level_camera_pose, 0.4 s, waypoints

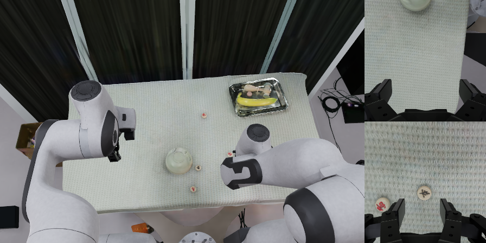R 218 1093 350, 0 100 0, 4 0 -100, 45. L -229 852 347, 0 100 -1, 8 -1 -100, 85. Camera 1164, -1 89 45, 100 2 0
R554773338500600500504500400045 L443713337500600499508499400085

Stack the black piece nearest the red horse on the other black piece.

R555785337500600500504500400045
